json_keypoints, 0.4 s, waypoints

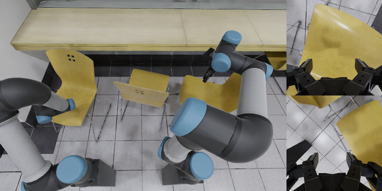R 478 -427 261, 0 0 -100, 70 -72 0, 56. L 474 597 -81, 28 -4 -96, -22 97 -10, 85. Camera -81 -11 988, 51 -3 -86, -2 -100 2
{"right": {"points": [478.7, -427.2, 380.5, 451.7, -400.1, 260.6, 504.7, -454.4, 260.4]}, "left": {"points": [440.1, 601.0, 34.0, 461.8, 647.3, -86.5, 485.3, 545.9, -75.8]}}

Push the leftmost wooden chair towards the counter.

{"right": {"points": [478.9, -427.4, 380.5, 451.6, -400.1, 260.7, 504.9, -454.7, 260.4]}, "left": {"points": [354.5, 644.0, -100.3, 372.3, 694.2, -220.0, 349.4, 591.9, -220.3]}}
